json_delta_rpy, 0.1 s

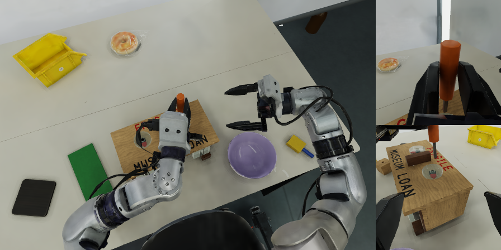R 308 -179 183, 35 91 -24, 93 -36 -1, 82. L 338 -67 229, 89 -46 1, -46 -89 -2, 16. Camera 82 8 688, 40 -14 -91, -34 -94 0

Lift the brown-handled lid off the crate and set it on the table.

{"left": {"position": {"x": 10.4, "y": 1.3, "z": -2.4}, "rotation": {"roll": -0.2, "pitch": -1.1, "yaw": -3.4}, "grip": 0.00}}
